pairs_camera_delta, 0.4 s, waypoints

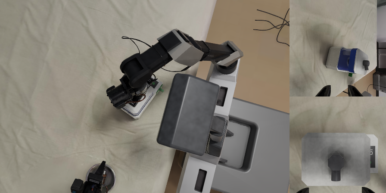R -21 -9 824, 0 18 98, 57 -81 15, 59. L -148 248 756, 21 -61 76, 19 -74 -65, 20. Camera 1062, 0 -18 -98

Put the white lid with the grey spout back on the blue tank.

done
